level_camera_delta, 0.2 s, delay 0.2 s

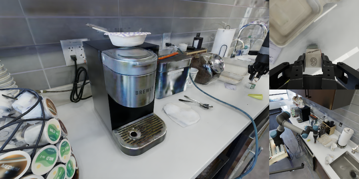R 779 338 775, 0 100 0, 100 0 -3, 28. Camera 411, 0 48 87, 100 0 0

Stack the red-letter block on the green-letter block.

R501512500499500500472
